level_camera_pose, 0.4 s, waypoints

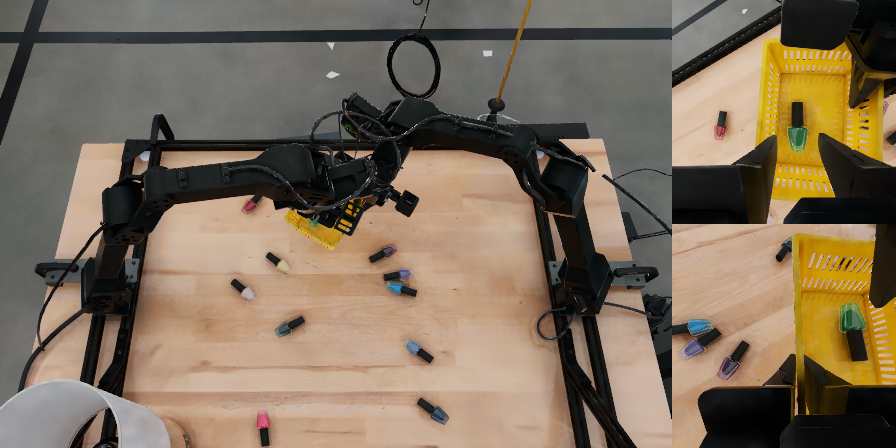R 31 923 446, -41 81 -42, -85 -17 51, 2. L -48 875 437, 6 93 36, 88 12 -45, 32. Camera 1034, -1 91 41, 100 1 0
R508731361459581458415483551002 L488719359506593536588512455032

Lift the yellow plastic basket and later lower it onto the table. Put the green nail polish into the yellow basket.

R508731361459581458415483551000 L481709363505593536588512455032
